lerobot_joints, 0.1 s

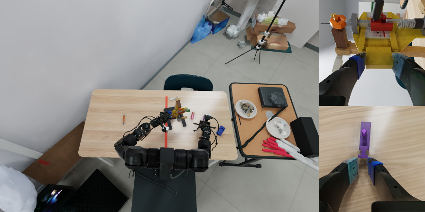R joints 23 19 -3 35 20 5 -16, 386 -305 17, 67 -13 -73, -19 -98 0, 11. L joints -28 -32 58 79 48 17 -16, 351 -30 225, 57 -82 0, -3 -2 -100, 34. Camera -160 24 1328, 46 2 -89, 4 -100 0
{"right_j1.pos": 23.2, "right_j2.pos": 19.2, "right_j3.pos": -2.5, "right_j4.pos": 35.5, "right_j5.pos": 19.6, "right_j6.pos": 5.1, "right_j7.pos": -15.8, "right_grip.pos": 12, "left_j1.pos": -27.6, "left_j2.pos": -32.0, "left_j3.pos": 57.7, "left_j4.pos": 79.5, "left_j5.pos": 47.8, "left_j6.pos": 17.0, "left_j7.pos": -15.9, "left_grip.pos": 36}

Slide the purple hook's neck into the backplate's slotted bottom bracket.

{"right_j1.pos": 11.7, "right_j2.pos": 21.1, "right_j3.pos": 1.1, "right_j4.pos": 51.8, "right_j5.pos": 22.4, "right_j6.pos": 2.9, "right_j7.pos": -20.3, "right_grip.pos": 0, "left_j1.pos": -27.6, "left_j2.pos": -32.0, "left_j3.pos": 57.7, "left_j4.pos": 79.5, "left_j5.pos": 47.8, "left_j6.pos": 17.0, "left_j7.pos": -15.9, "left_grip.pos": 0}
